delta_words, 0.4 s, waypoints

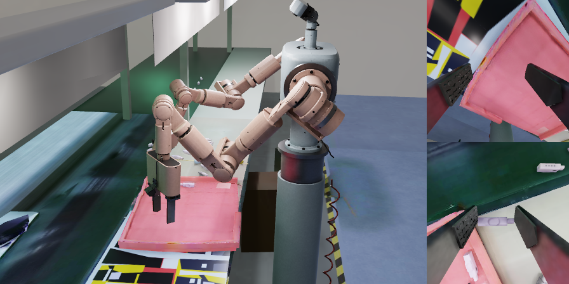R -230 798 1925, -38 91 17, 46 2 89, 55. L -154 740 1386, -3 100 -1, -55 -1 84, 82. Camera 860, 0 34 94, 100 0 0

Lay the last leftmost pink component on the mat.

R right 81 down 9 away 39 tipaway 1 cw 17 close 6 L left 1 up 1 near 2 tipaway 0
